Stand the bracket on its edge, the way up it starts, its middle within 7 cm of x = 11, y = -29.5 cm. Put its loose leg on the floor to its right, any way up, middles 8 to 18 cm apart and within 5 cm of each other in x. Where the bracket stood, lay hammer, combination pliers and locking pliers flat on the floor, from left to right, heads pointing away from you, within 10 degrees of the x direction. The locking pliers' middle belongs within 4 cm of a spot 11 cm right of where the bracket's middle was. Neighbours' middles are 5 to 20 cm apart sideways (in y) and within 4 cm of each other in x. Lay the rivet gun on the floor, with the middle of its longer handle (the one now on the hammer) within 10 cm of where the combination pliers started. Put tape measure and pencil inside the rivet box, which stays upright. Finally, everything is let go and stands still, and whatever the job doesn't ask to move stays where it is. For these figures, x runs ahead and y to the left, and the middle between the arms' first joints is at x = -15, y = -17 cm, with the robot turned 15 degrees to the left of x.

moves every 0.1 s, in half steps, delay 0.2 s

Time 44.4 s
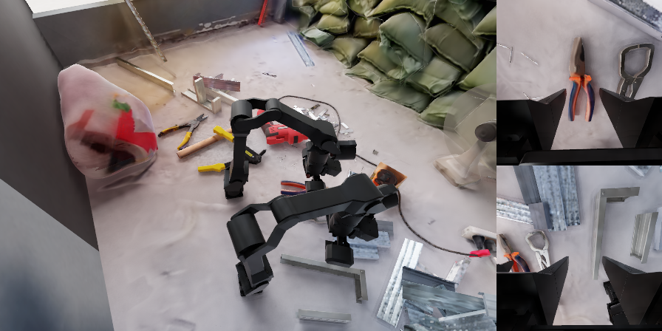C552 R558672318500600500480500402052 L555687381500600500497500400053

L476460551500510500500
L460488579502516501491
L451494599503518499491
L440500610502524501500
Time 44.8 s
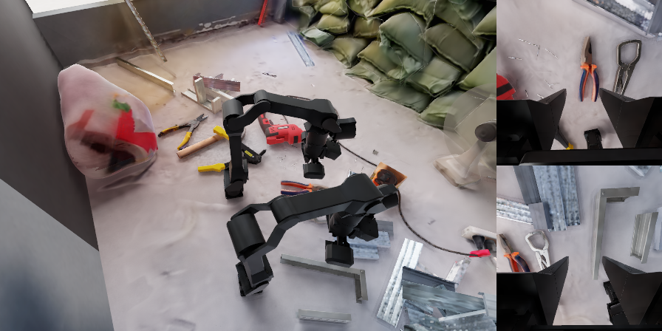C552 R558672318500600500480500402052 L551679390500600500491500400045

L435498610502530501500
L430498608502536501500
L425498604504542501500
L410498592503542503500
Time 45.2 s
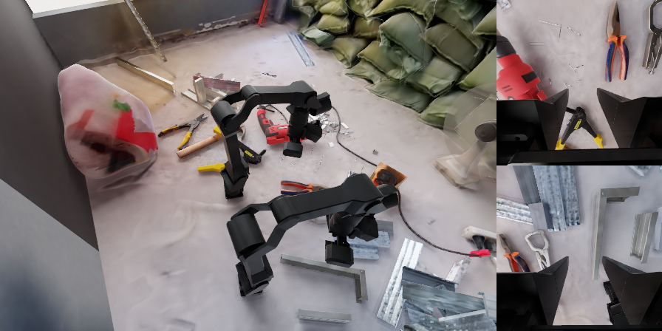C552 R558673318500600500480500402052 L536679415500600500469500405044

L398498578501542503500
L386498556501536503500
L376500537501534503500
L381504520501528503500
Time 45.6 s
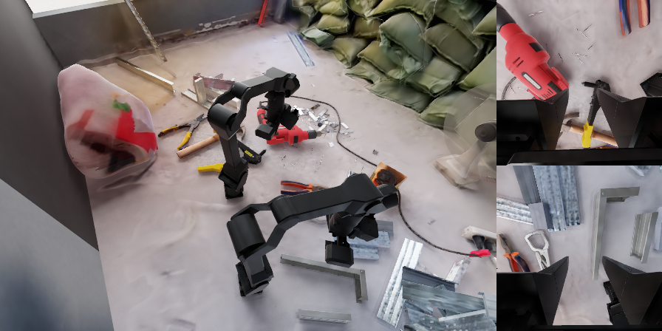C552 R558673318500600500480500402052 L518678428500600500446499416044

L388510507499524502500
L420536501500514500500
L448558501
L478554500
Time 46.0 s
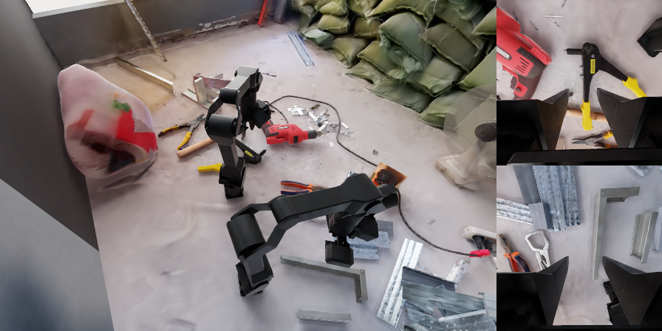C552 R558673318500600500480500402052 L496681430499600499433499425044

L493538502
L501518503
L500506500
hold
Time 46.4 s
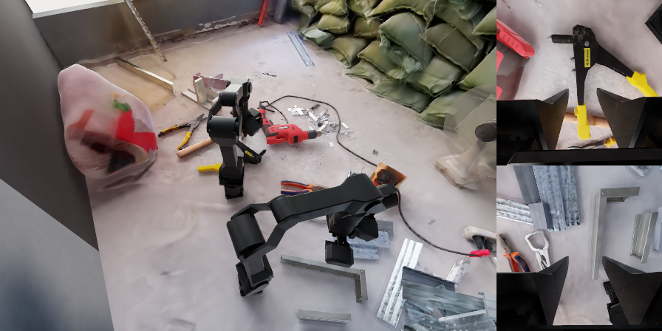C552 R558672318500600500480500402052 L494689430500600499434499425044

hold
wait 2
L502510501
L501520503
L500540500499502502500
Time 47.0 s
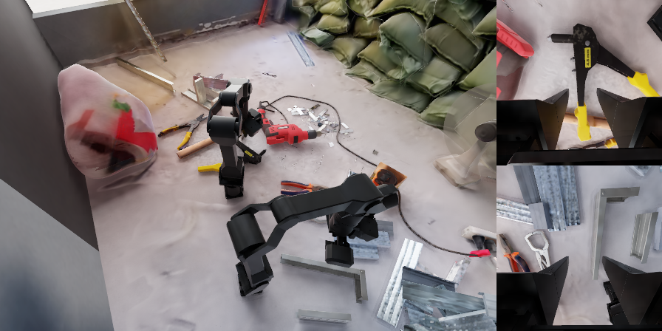C552 R558672318500600500480500402052 L494690430500600499434499425044

L501550503
L500546500
L499534502
L499526502
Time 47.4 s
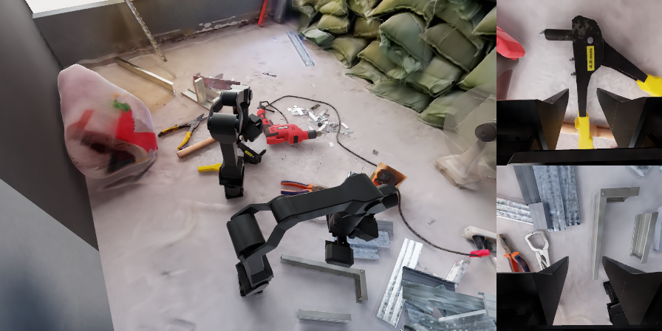C552 R558672318500600500480500402052 L494699430500600499433499426044

L499524502
L499512502500500500460
L500504500500500500460
L499500502500500500471
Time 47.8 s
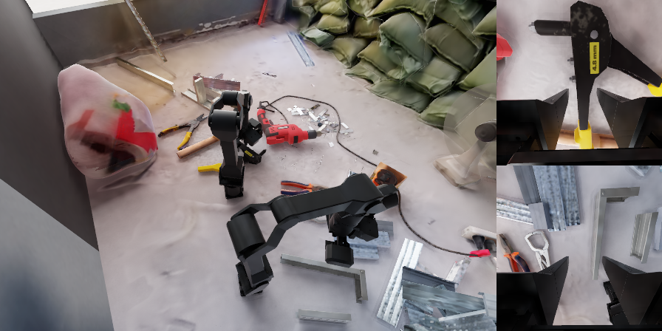C552 R558672318500600500480500402052 L494702430500600499433500426029

L500500500500500500484
L499500502500500500484
L500500500499500502484
L500486500
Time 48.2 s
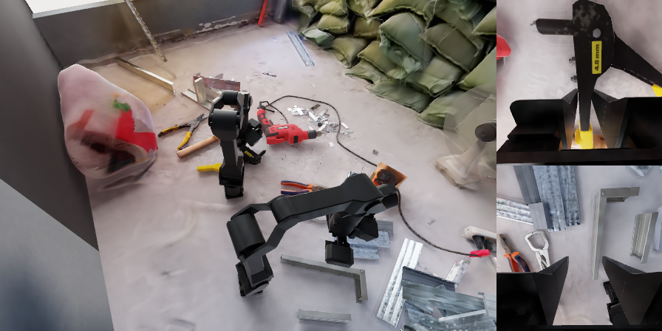C552 R558672318500600500480500402052 L494702430500600499433499426016

L498474499
L499444502
L499424502
L501432503
L501454498
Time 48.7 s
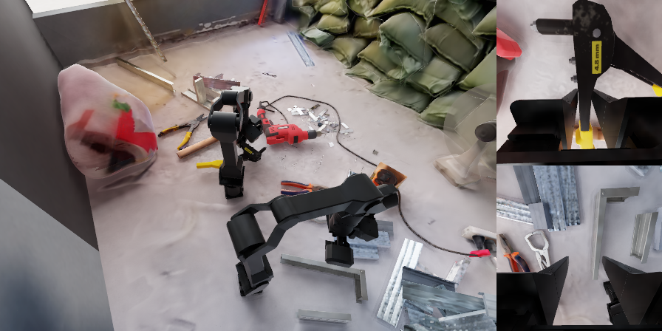C552 R558673318500600500480500402052 L494693430500600499433499426016

L501478503
L499492502
hold
hold
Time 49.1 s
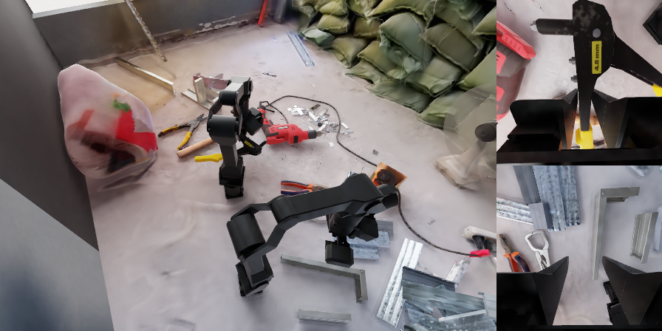C552 R558673318500600500480500402052 L494688430500600498433498426016

hold
L486496503502498501490
L474496505500494500490
L442492505498484499490
L416488506496476499490
L394488497493456495490
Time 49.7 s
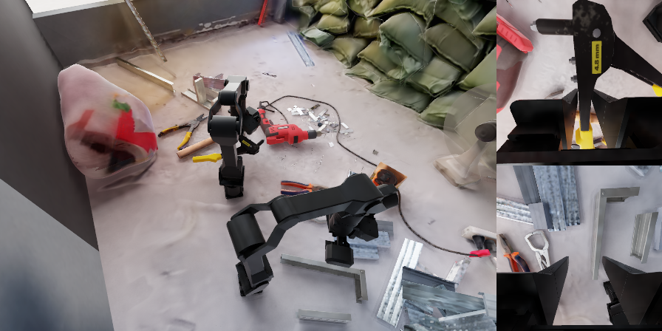C552 R558673318500600500480500402052 L486687431500600498440499420016

L388490489491440494490
L397494473492432493490
L411500459492432493490
L421506433493438491490
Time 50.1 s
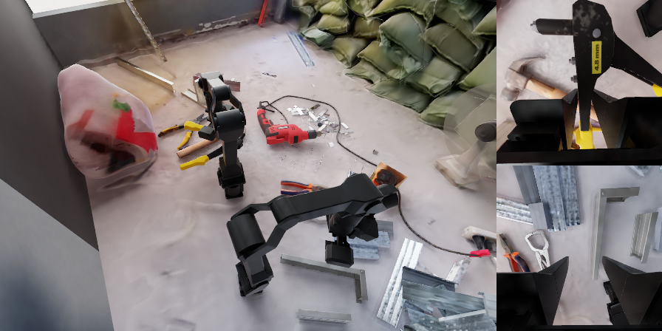C552 R558673318500600500480500402052 L467685428504600494470496405016

L425510417495444491490
L444516424498460493490
L463520440500474496490
L479548466501488498490
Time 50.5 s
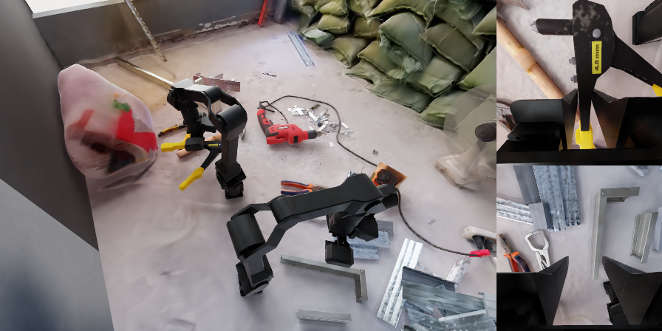C552 R558673318500600500480500402052 L452688413513599494511492401016

L488574482
L496570494
L498552499
L500536500
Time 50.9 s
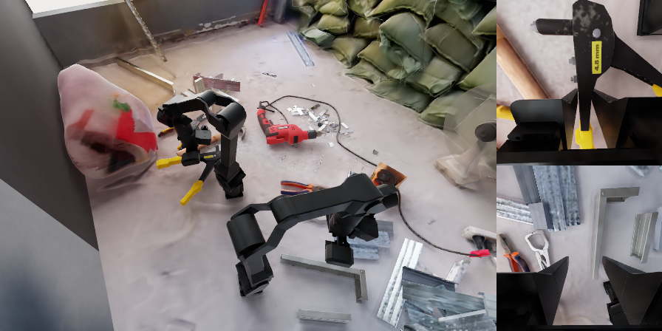C552 R558673318500600500480500402052 L450700409514599495514493401016

L499526502
L499512502500500500524
L502504501501500498524
L502500501501500498522
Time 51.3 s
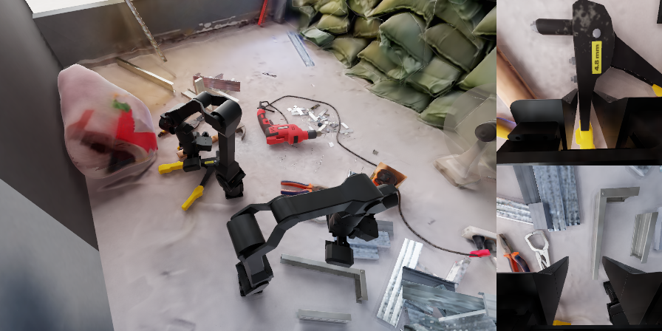C552 R558673318500600500480500402052 L450704409514599495514493401018

hold
hold
hold
hold
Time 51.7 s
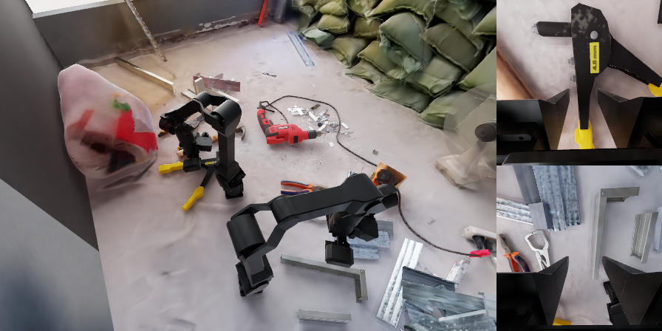C552 R558673318500600500480500402052 L450704409515599495514493401041

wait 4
L500488500
L500476500
L500444500
L501420498
L502402501
L504398506
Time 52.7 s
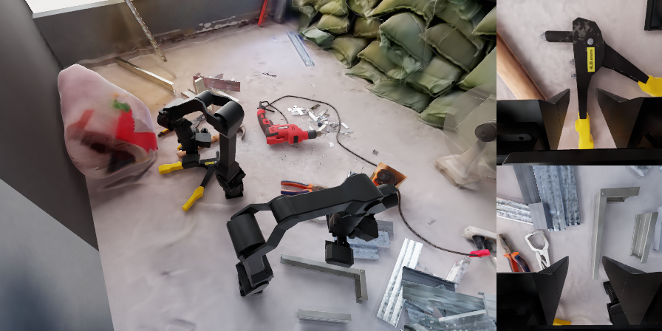C552 R558673318500600500480500402052 L450694409515599495514493401041

L505426526499496504515
L507456542498490506515
L513484570499478508507
L520494592498470510500
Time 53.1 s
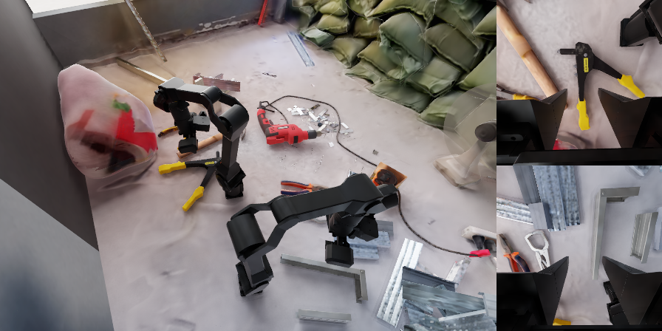C552 R558673318500600500480500402052 L451679414513599495516492402058

L539498608500458511500
L549498616505450515500
L558504600506454511500
L560508582507460509500
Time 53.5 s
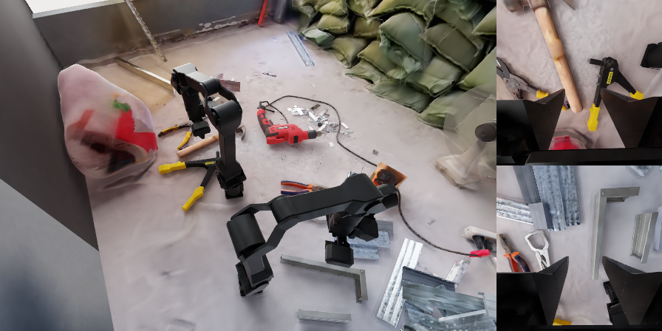C552 R558673318500600500480500402052 L458678434505600496543494410057

L545534554505478504500
L529558535504492501500
L511556515
L504540506
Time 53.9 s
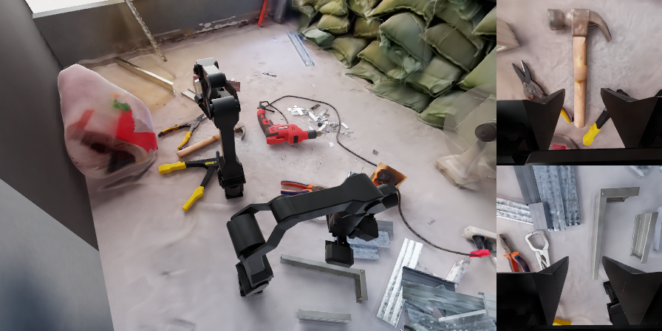C552 R558672318500600500480500402052 L466685446500600500558500419057

L499518502
L501508498
hold
hold
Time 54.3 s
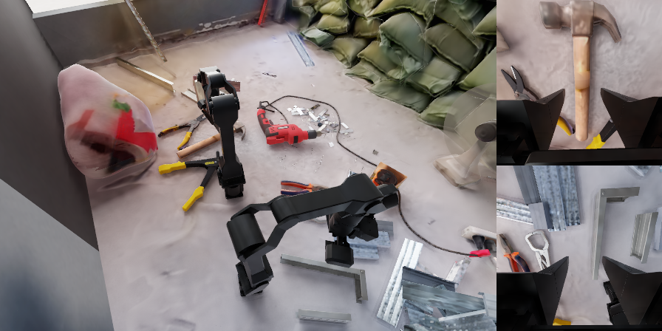C552 R558672318500600500480500402052 L467690447500600500558500418057

L500512500
L498522499
L501544498
L500556500
L501552498
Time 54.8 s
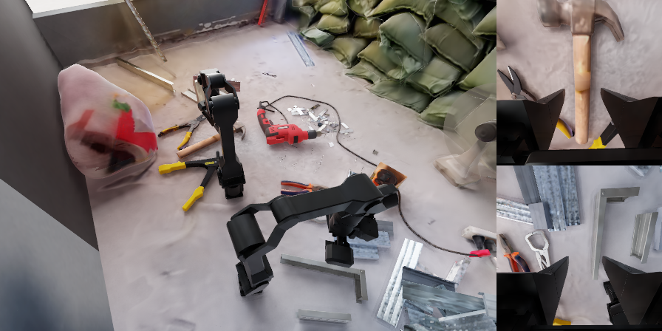C552 R558672318500600500480500402052 L467694447500600500558500418057

L500538500
L500530500
L500524500
L500514500497500501460
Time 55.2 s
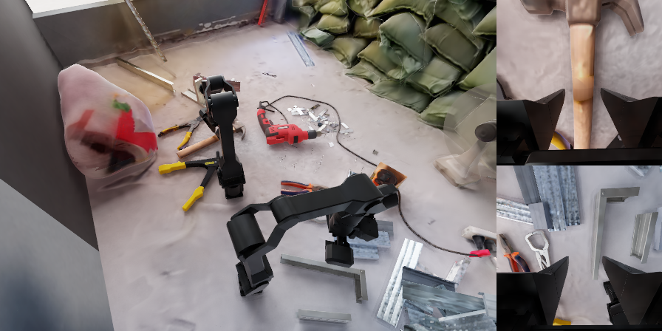C552 R558672318500600500480500402052 L467703447500600500558500418057

L500504500497500501460
L500500500500500500460
L500500500500500500468
L501502498500500500468
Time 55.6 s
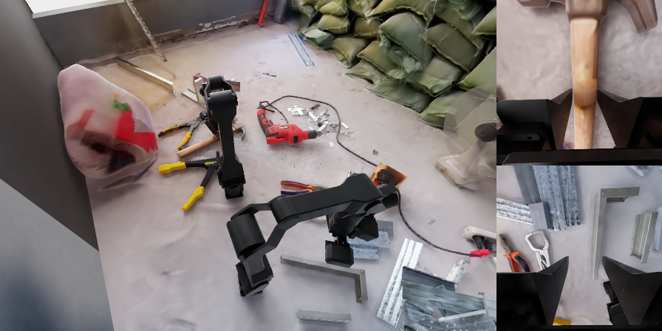C552 R558672318500600500480500402052 L467704447500600499558499418032

L501500498500500500468
L501488498
L501476498
L500442500
L499414504
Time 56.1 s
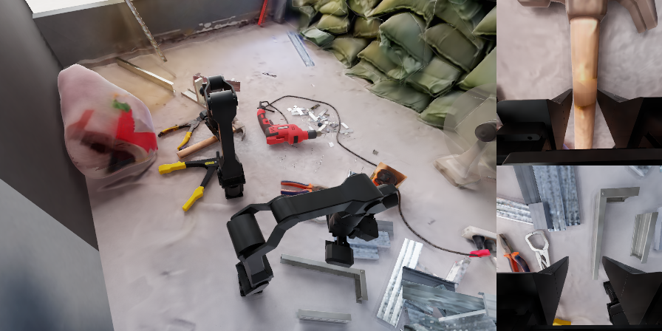C552 R558672318500600500480500402052 L467701446501600498558498418032

L499400504
L500402500
L500428500
L499454502
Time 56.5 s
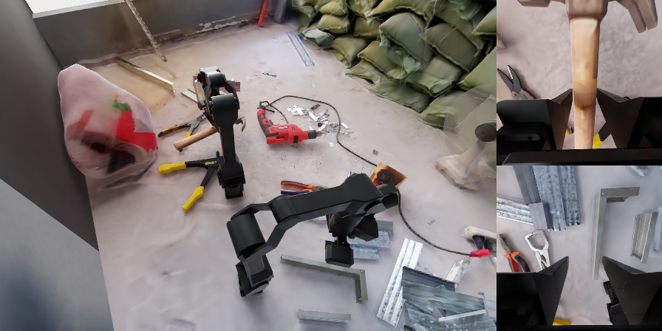C552 R558673318500600500480500402052 L467685446501600498558498418032

L499480502
L499490502
L499496502
L501496503
